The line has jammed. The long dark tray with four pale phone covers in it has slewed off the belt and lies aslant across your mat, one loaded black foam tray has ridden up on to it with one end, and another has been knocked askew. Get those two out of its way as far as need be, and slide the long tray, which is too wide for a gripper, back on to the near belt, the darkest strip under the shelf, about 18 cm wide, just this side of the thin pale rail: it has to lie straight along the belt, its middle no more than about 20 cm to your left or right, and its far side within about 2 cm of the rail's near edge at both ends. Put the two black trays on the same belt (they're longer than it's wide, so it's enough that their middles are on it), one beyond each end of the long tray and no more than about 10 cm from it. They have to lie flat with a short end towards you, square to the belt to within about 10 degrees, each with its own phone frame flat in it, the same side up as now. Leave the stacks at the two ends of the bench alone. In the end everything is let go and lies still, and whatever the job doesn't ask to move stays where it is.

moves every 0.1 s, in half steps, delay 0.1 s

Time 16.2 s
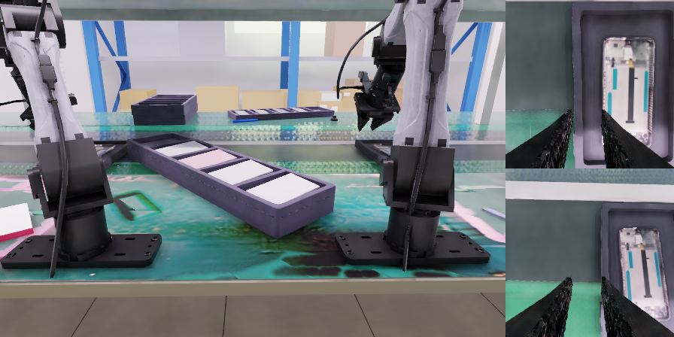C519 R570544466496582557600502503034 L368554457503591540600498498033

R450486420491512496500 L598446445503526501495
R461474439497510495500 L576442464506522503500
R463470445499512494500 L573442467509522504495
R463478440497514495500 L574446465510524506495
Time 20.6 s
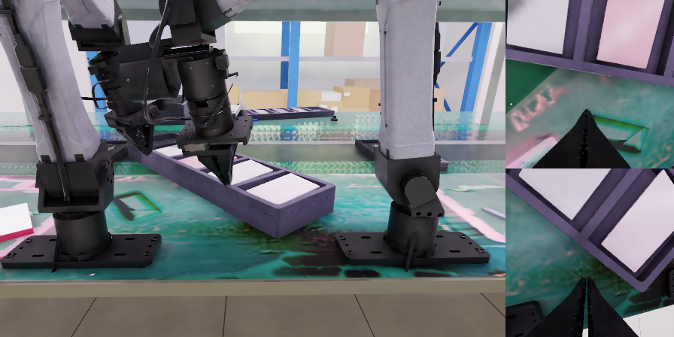C519 R484547369514595528598491481005 L440549410522595524577499436000

R516488480500508484496
R518488483500506484500
R517488484500506484500
R518490483500504484500
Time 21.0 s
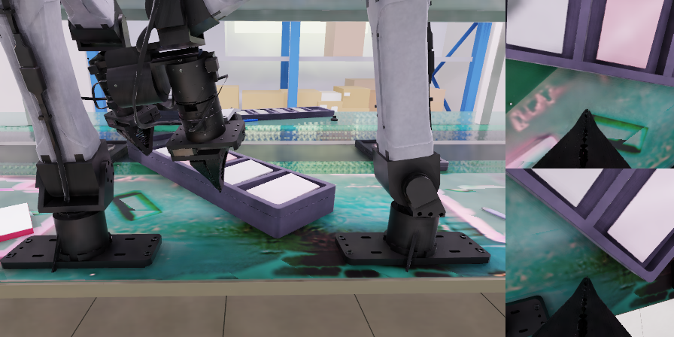C519 R482548366515595526597490479000 L440549410522595524576499436000

R518490483500504484500
R519490485500504484500
R522486490501504486500
R525484496501504486500
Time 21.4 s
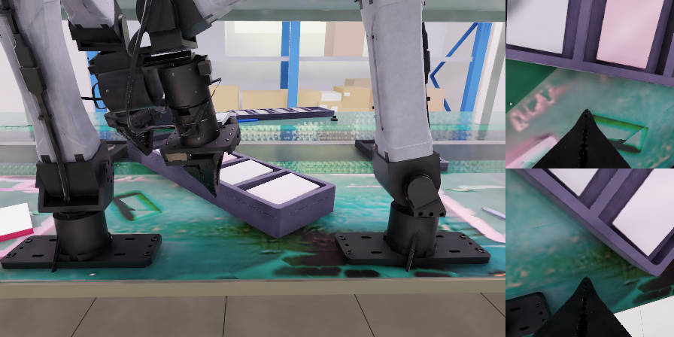C519 R481550364516595525597490478000 L440549410522595524576499436000

R528482497501502486500
R528482497503502485500
R528482497503502485500
R528482497503502485500
R527486499503502485500
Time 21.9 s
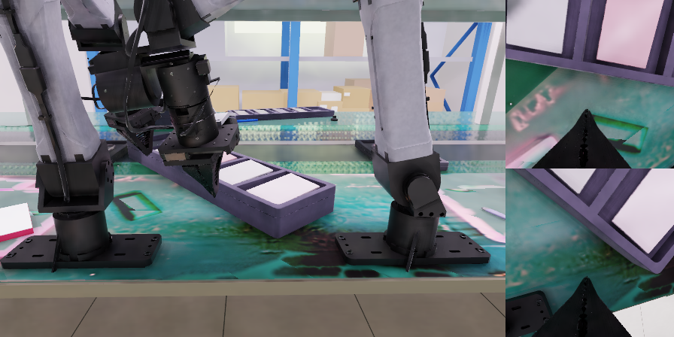C519 R480549364516596525597489478000 L440549410522595524576499436000

R528490501502500487500
R524494503502500487500
R518496504502500492500
R511496503
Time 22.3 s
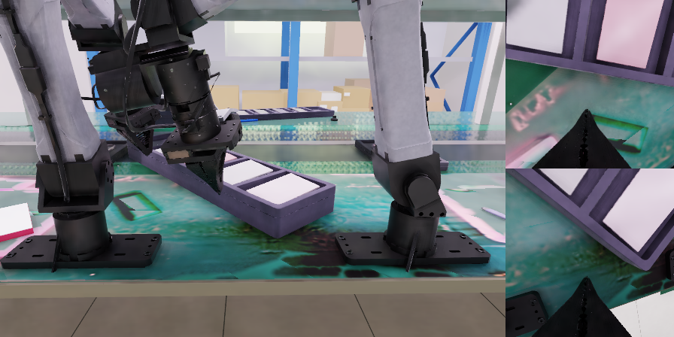C519 R483548363521595525596485477000 L440549410522595524576499436000

R505498504
R500498504
R497500504
hold
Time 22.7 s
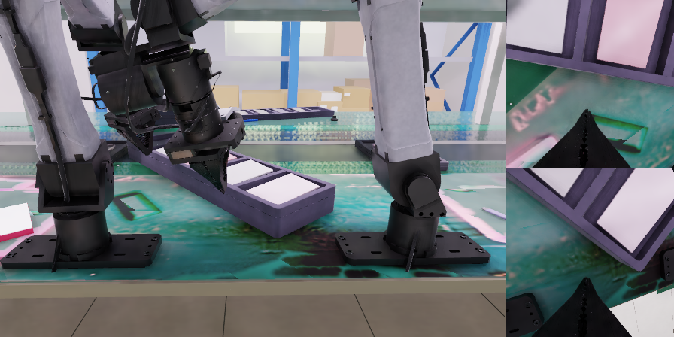C519 R484548363523594525596483477000 L440549410522595524576499436000

hold
hold
hold
hold
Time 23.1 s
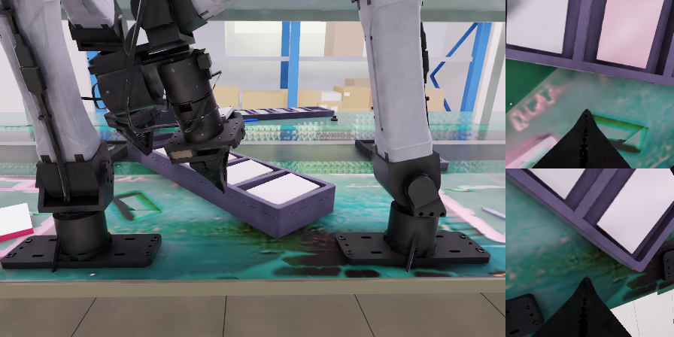C519 R484547364522594526596483477000 L440549410522595524576499436000

R501518502 L503518501
R502536504496500502500 L506536503498502501500
R506562508 L514562506
R508586511496500505500 L518576520499500503500
R501572511495498507500 L511562524
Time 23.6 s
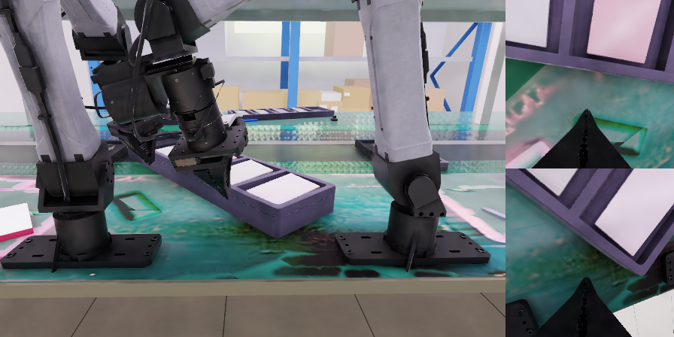C519 R486552364524594526596482477000 L443555407522595520575497434000

R499564514494498510500 L511550533503496505500
R496554518493498513500 L513538541507496505500
R505546522494498510500 L519534544506498503500
R511536524496498509500 L522532541
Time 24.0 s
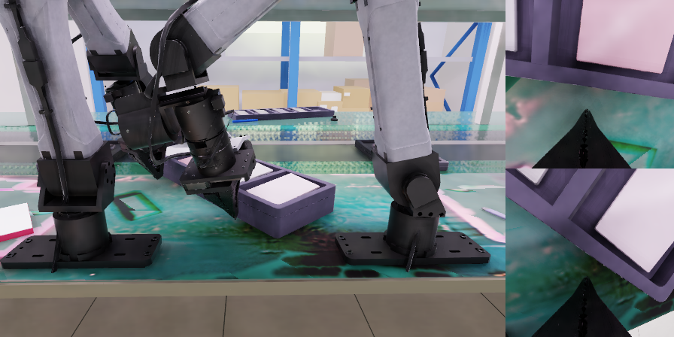C519 R489560366524594525595482476000 L446563409521596519575497434000

R515520524496498509500 L519514544505496502500
R522508524496496509500 L518502547505494502500
R530496527497496511500 L516490551505492502500
R548492534498498508500 L518480559507492501500
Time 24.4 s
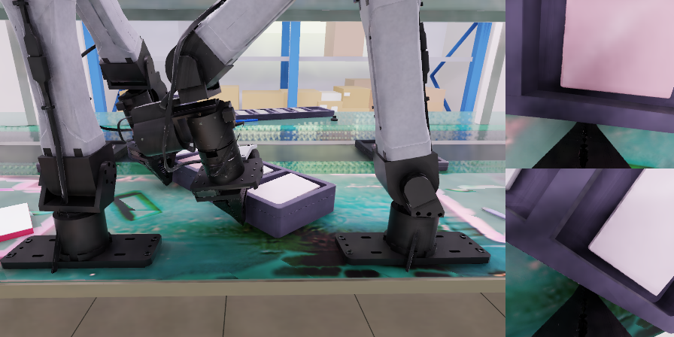C519 R491564369522595524596483477000 L450567411521596517575496434000

R561492542501498506500 L521478557507486501500
R568494547502496504500 L525482550507482501500
R575498555505496502500 L528484553507478501500
R578500560506496499500 L529484555509476500500
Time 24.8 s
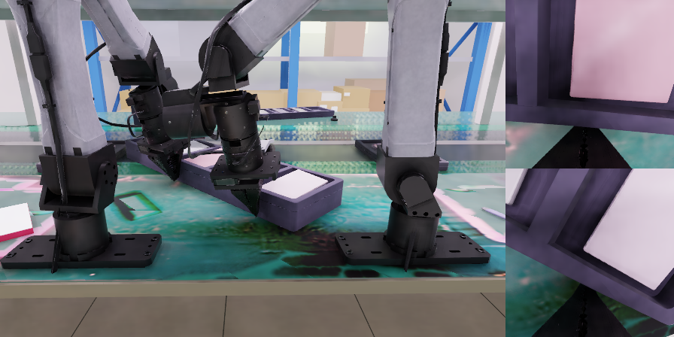C519 R499562374516596522597490476000 L454565414519597518578496438000

R579500567508494498500 L530486556509474500500
R579502571508494498500 L530486561509474500500
R500500500500500500500 L500500500500500500500
R500500500500500500500 L500500500500500500500
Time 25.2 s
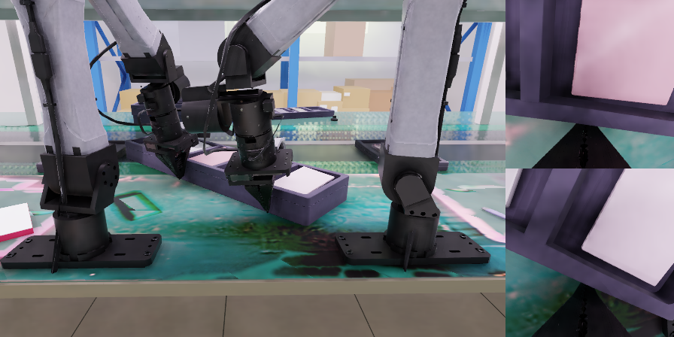C519 R503562378516596521596490475000 L456564415515597517583497445000

R475502479502494499500 L494502494
R486496491 L498496501
R490494498 L496496505
R496498500 L496496505
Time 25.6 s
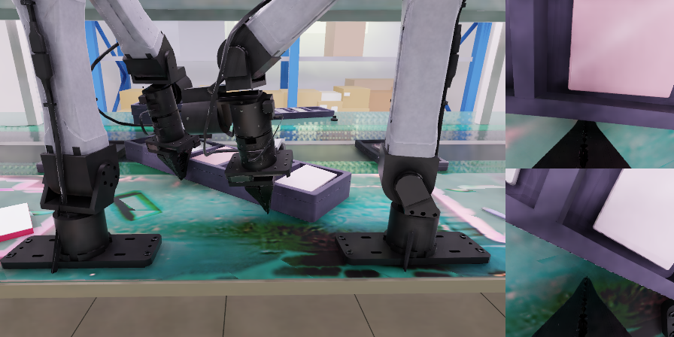C519 R501562376516596522597489477000 L456565415515597517583497444000

R496498502 L496496505
R496498502 L494496506
R498500505505516504500 L497498506504498498500
R502504508509530509500 L498500505508498498500
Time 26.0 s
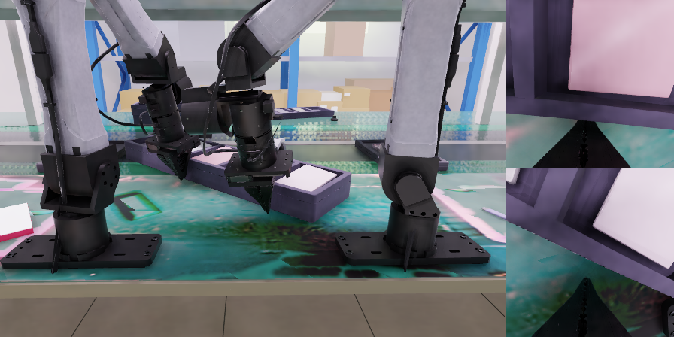C519 R501562376516596522596489476000 L456565415515597517583497444000

R504506512513542511500 L501502506510498497500
R507508512515550515500 L501506506512496496500
R511508517515550515500 L504506516512496496500
R516510521515548515500 L507504521513496495500
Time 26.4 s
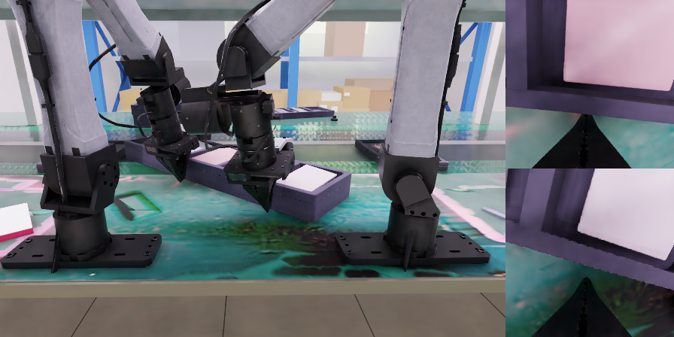C519 R502562377517596524591494459000 L456566413515597519583498444000

R520506525511534512500 L514496534512496496500
R524502528508522511500 L519490540509496495500
R526496531507510512500 L522484545507494496500
R529492532506502511500 L527480554505494497500
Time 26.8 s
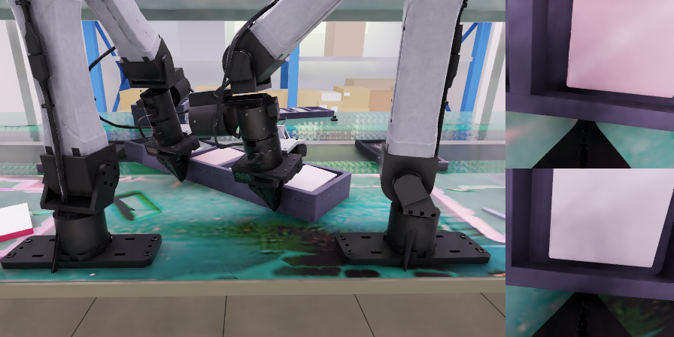C519 R506563379519595525583497445000 L457566415516596522584499445000

R531494536504496507500 L529484550504494498500
R534496538505492504500 L527490542504492498500
R532498539505486502500 L527490542506490499500
R532500542505484502500 L528490544509488500500
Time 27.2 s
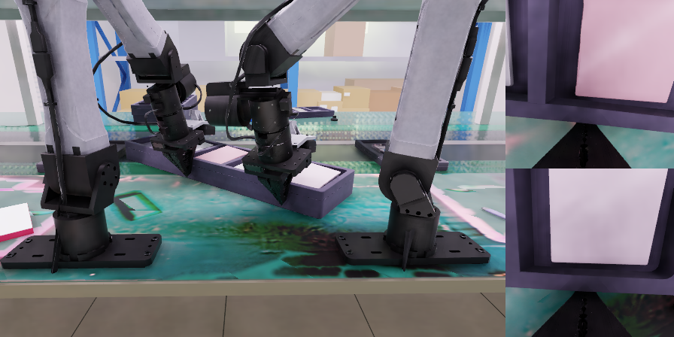C519 R510561383516596524582500443000 L459564418516596521585497447000

R532500546505484502500 L527492547507488501500
R532500551507484501500 L528492548509486500500
R531500554509482500500 L528494548508486498500
R529498555510482502500 L526494549508486498500
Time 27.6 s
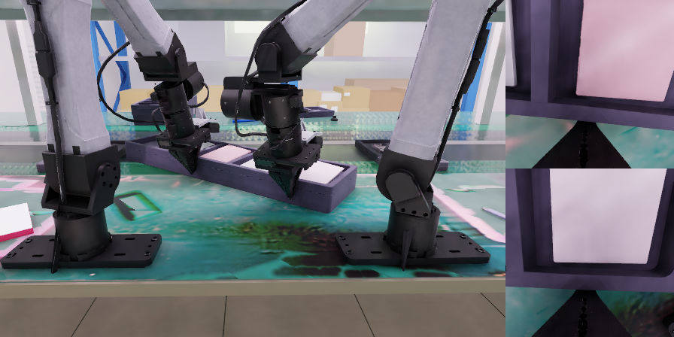C519 R514561388515596523584500446000 L462563420515597522587498451000

R529498559510480502500 L527492551509486500500
R531498567513480502500 L528492553509486500500
R532496572513480502500 L530494556509484500500
R531494579513478502500 L529494557509482500500
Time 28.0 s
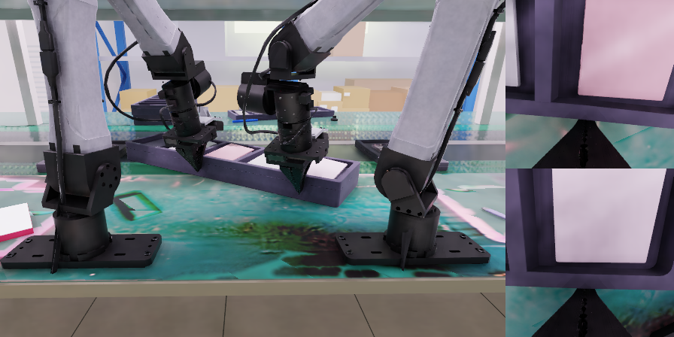C519 R519560393514597522587498451000 L465563423514596522590497456000

R533494587514476501500 L530492561507482501500
R531490597515474503500 L531492563509480500500
R529488605518474504500 L531492565508480502500
R524486612518472504500 L529492566510478502500
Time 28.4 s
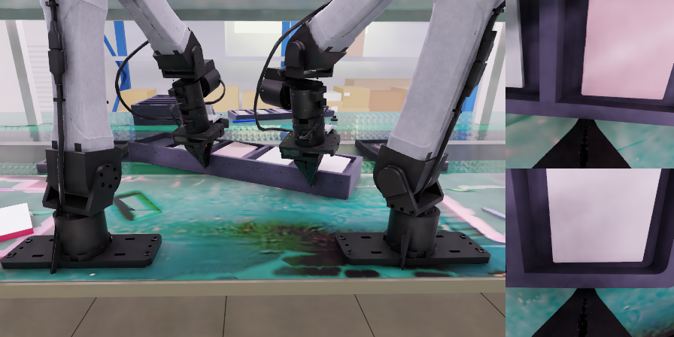C519 R527560402513597520590497457000 L469562427513597523593496463000

R519484619519472506500 L527492567510478502500
R515482626522472507500 L526492570510478502500
R512480632524472507500 L524494571510478502500
R510478638525470509500 L523494572511478503500
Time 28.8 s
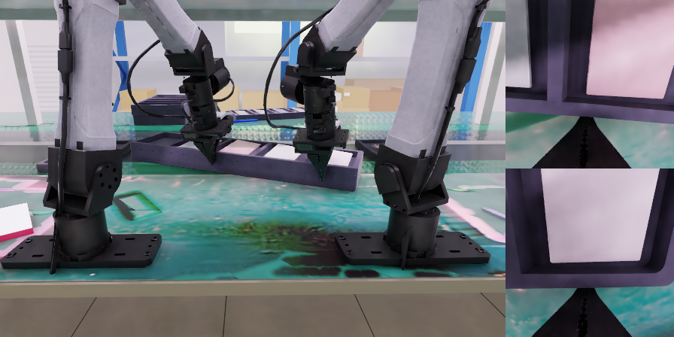C519 R532560411513598518593494464000 L472561432511597523595496470000

R509478643528472510500 L522494575511478503500
R500500500500500500500 L500500500500500500500
R500500500500500500500 L500500500500500500500
R497502495
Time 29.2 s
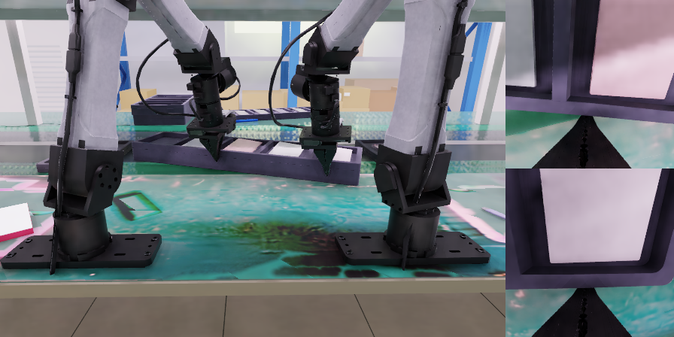C519 R535560416513598515595492469000 L474561434509597522597497475000

L504496507
L502496508
L502496508
R501506502510500506500 L502502508504500500500
R501510502515498508500 L501508511507502501500
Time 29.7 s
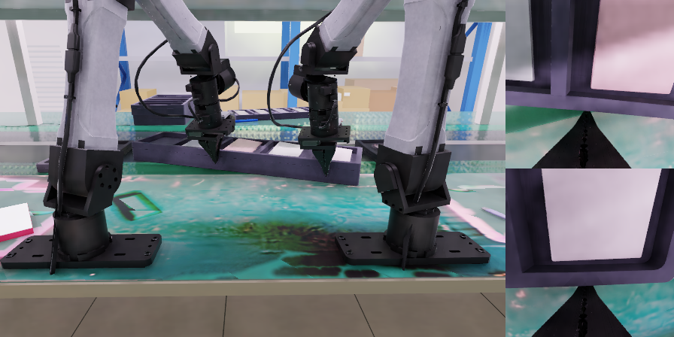C519 R535560416514598515594492468000 L473561434508597521597497475000

R497510511523496508500 L501514511510502502500
R490506524529494512500 L500522509512504501500
R488506536533494512500 L502530508513504502500
R490510540532494512500 L504530512513504502500
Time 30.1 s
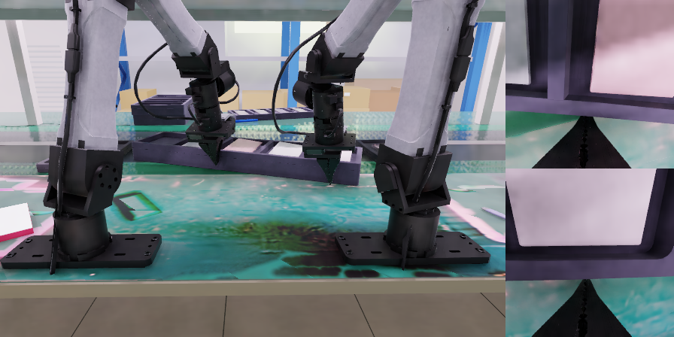C519 R537564412512597519594495467000 L473564434509597523597497474000

R490500549528494510500 L509516525513504502500
R492488557523494508500 L512506530510504502500
R491476568520494507500 L514498538506504503500
R492470574515494508500 L518492547505502504500
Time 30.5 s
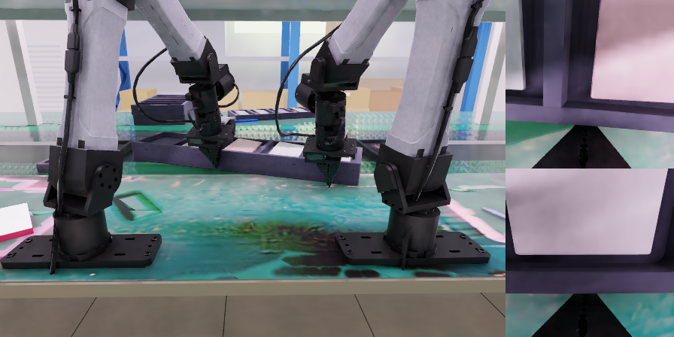C519 R537565415511596524595498468000 L474565435510596526596497474000

R491468580514492506500 L522490554505500502500
R493470576513490507500 L523488560512498501500
R495474575513488507500 L523490560513496500500
R498476576513486507500 L523490560513494500500
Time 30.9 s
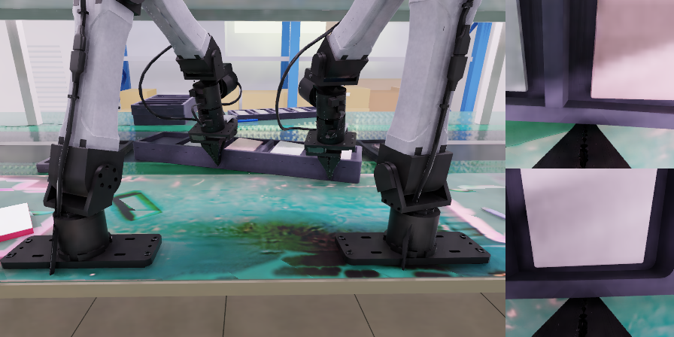C519 R538563420511596525595498468000 L474564437508597523596498473000

R499478582513484507500 L522492563513492500500
R501478586514484509500 L522492563513490500500
R501478590514482509500 L522492566513488500500
R501478595515482508500 L520494567513486500500
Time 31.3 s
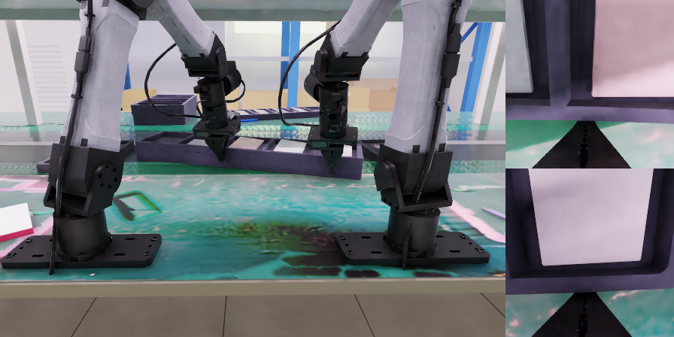C519 R541561426510597524596497471000 L476562441508597523597498475000

R501478599516480509500 L519494569513484500500
R500476602516480509500 L517496570513484500500
R499476605518480508500 L516496573513484500500
R500476606518480508500 L515498574514484501500
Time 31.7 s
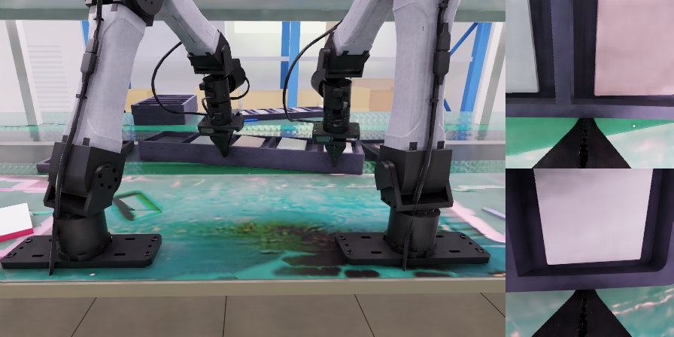C519 R544560434509597523597497475000 L478561445507597523598498479000

R500478609518478508500 L512498573514482501500
R500478609518478508500 L511498576514482501500
R500478609518478508500 L510498574514482501500
R499480607518480508500 L508498573513482502500
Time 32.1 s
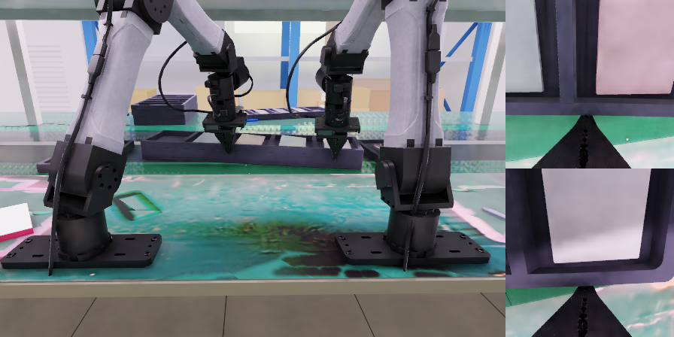C519 R546559444507597524598497481000 L480560451506597524599497485000

R498480606518480508500 L508498573513482502500
R498480606518480508500 L506498574513482502500
R497482608516480509500 L505498577513484502500
R494482612516478509500 L503500582513484502500
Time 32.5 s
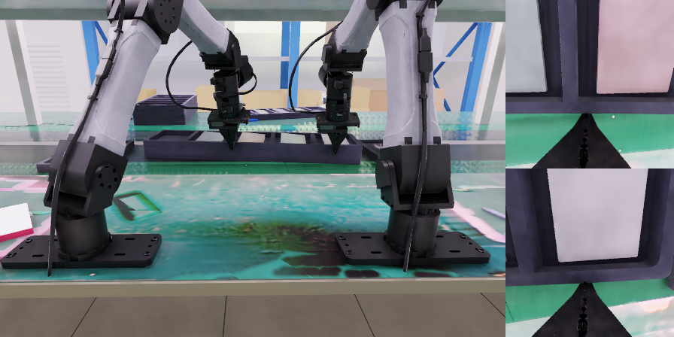C519 R548558454506597524599497486000 L482559456505597523599498490000

R491484609516480509500 L502500583514484504500
R488486600516480509500 L497502583515482503500
R485488585516482509500 L491502580516484505500
R483490577515482510500 L487504577516484505500
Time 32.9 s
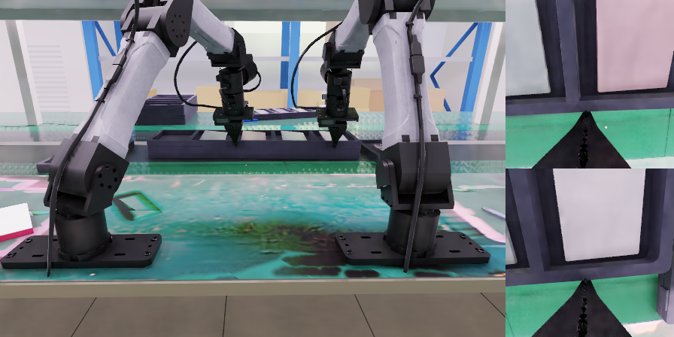C519 R550556464505597525600497491000 L484558461504598522600497493000

R482492573515484510500 L484504577518484504500
R482492573515484510500 L484504579520484503500
R483492575516486512500 L481504583521484505500
R484492584520486512500 L482504589522484504500
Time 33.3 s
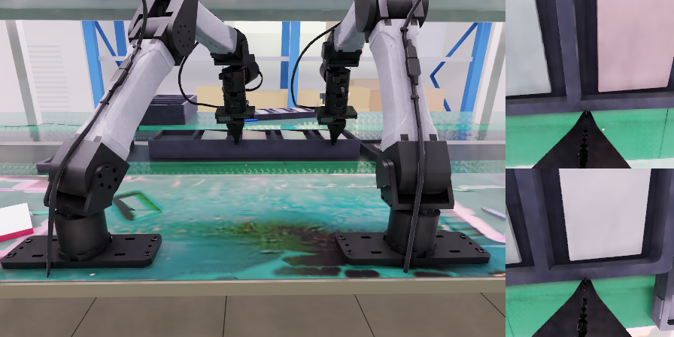C519 R550556467505597522600496495000 L485558463503598519600498496000

R482492585525488512500 L482504589526486502500
R482492585529488512500 L482504589530486502500
R484494554532490512500 L482504560532486501500
R484494525532490512500 L483504532532486501500
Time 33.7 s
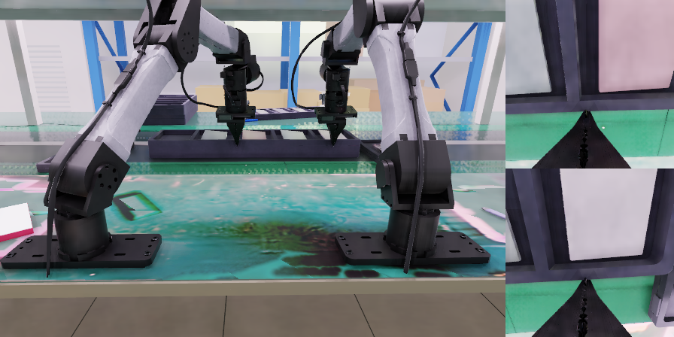C519 R550556467504598518600497497000 L485558463502599516600499497000

R484494500532490512500 L481504508532488501500
R486470496535492511500 L487488500532490501500
R488442511544492510500 L496464502536492499500
R488420516559492509500 L502438499549492499500
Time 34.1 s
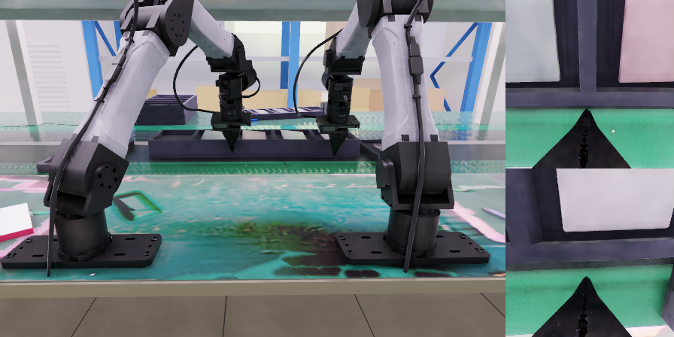C519 R549560460503598521600498497000 L481561459500597523600500500000

R488412504566492510500 L508426485556494499500
R487408493571492510500 L512422471562496501500
R488400499574492508500 L517416477565496499500
R488410516570492508500 L512428493560494497500
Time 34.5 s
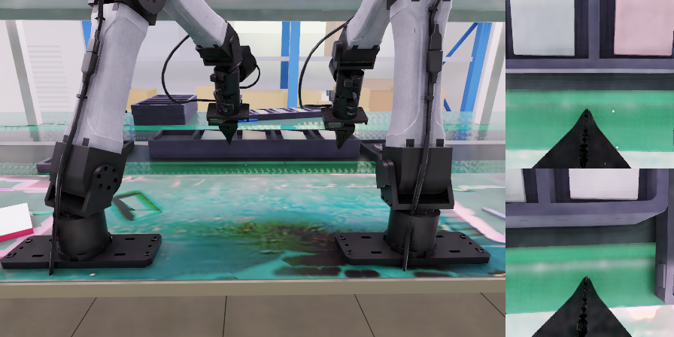C519 R550552451502592540600499497000 L481553451499591542600501500000

R486420525560490506500 L507442505551492498500
R487438539547490507500 L505460518535492497500
R485450540535490506500 L501476520524492498500
R485458540528490505500 L503482519517494498500
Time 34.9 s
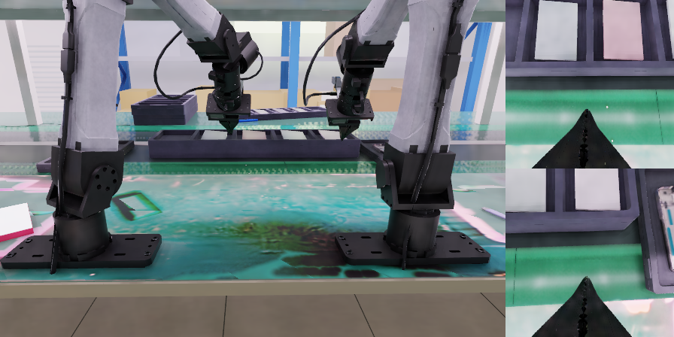C519 R550546448502583556600500497000 L482546449500581558600501500000

R485462535525490505500 L503486514513494500500
R486464533523490506500 L501488511511496499500
R487464530523490506500 L502490508511496499500
R487466527521492505500 L502492508509496500500
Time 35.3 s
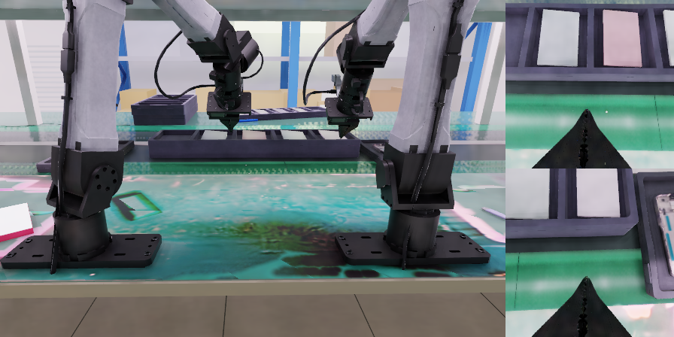C519 R549545450500581559600501498000 L482545451499579561600500501000

R493470524517494502500 L502494504506498499500
R497480520513496502500 L502492504
R498488513507498501500 L501496502
R501496506
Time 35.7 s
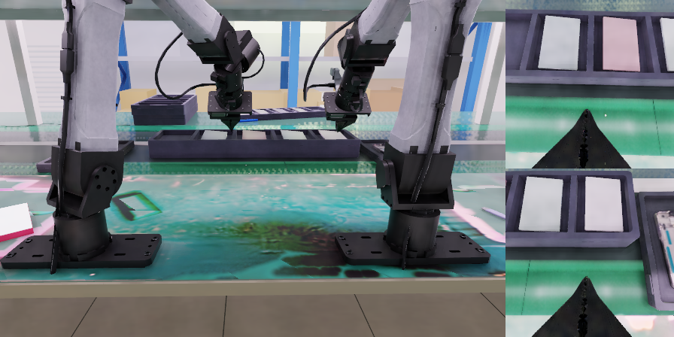C519 R548541452497577564600503501000 L482544451499577563600500502000

hold
hold
hold
hold
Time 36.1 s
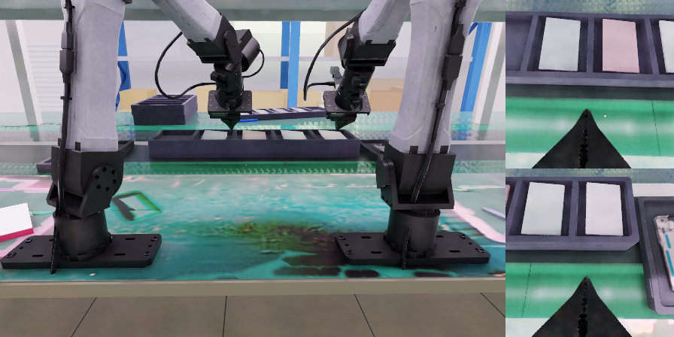C519 R548541453497576565600503502000 L482544451499577564600500502000

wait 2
R505492484500502500514 L485496490500500500514
R510480472504502500511 L470490482503500501508
R515464451507502501533 L448480471504500500517
R516454437509500500524 L434468470509500500510
R515458435506498499514 L429466474509500500508
